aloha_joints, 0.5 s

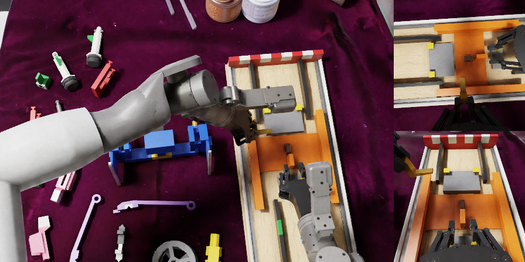R joints -27 16 -10 -115 13 26 -7, 405 -176 55, 85 16 -51, 18 -98 0, 25. L joints -81 16 98 -75 -59 43 -30, 465 -81 121, 8 -49 -87, -99 -16 0, 12. Camera 126 13 1113, 32 2 -95, 6 -100 0
[-1.415, 0.284, 1.712, -1.311, -1.024, 0.753, -0.521, 0.16, -0.479, 0.279, -0.172, -1.999, 0.229, 0.452, -0.119, 0.34]

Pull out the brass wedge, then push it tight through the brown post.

[-1.308, 0.152, 1.722, -1.188, -0.976, 0.727, -0.472, 0.00, -0.628, 0.507, -0.018, -2.137, 0.301, 0.488, 0.077, 0.35]
